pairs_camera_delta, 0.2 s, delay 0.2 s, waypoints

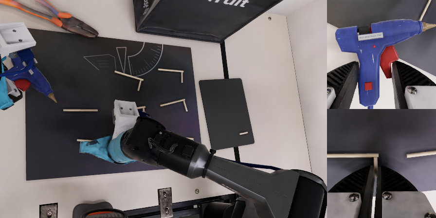R -128 104 713, -41 21 89, 91 10 40, 3. L -315 -56 605, -4 19 98, 54 83 -14, 45. Camera 720, 43 -19 -88

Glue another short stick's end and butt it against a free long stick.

R: position x=+0 y=-2 z=-1 rotation rx=+0.0 ry=+0.0 rz=+0.2 grip=+12 | L: position x=+0 y=+1 z=+1 grip=-45
